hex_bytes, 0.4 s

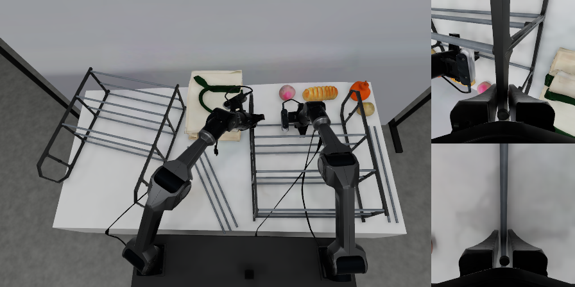R 274 1067 524, -5 97 23, -2 23 -97, 11. L 71 905 457, 46 82 34, -88 48 3, 13. Camera 1084, -7 92 38, 100 8 0

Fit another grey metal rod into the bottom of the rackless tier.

8007F58078148057FBBF9800800800800800800FFF
